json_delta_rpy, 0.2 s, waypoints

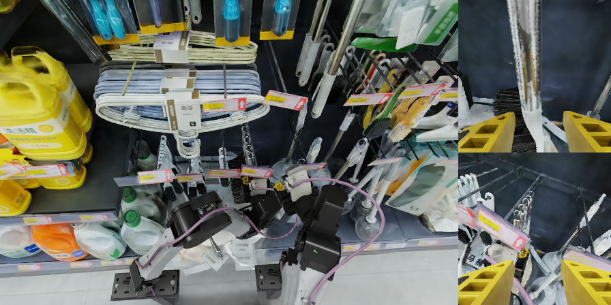R 192 -212 585, 91 21 -36, 31 -92 24, 43. L 326 -147 379, 99 5 -9, 6 -100 8, 43. Camera -161 -26 1245, 57 -3 -82, -6 -100 0

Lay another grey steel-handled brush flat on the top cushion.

{"right": {"position": {"x": -0.4, "y": -0.6, "z": 0.2}, "rotation": {"roll": -0.2, "pitch": -0.4, "yaw": 0.0}, "grip": 0.46}, "left": {"position": {"x": 20.6, "y": 7.6, "z": -8.0}, "rotation": {"roll": 1.6, "pitch": 0.6, "yaw": 2.2}, "grip": 0.47}}
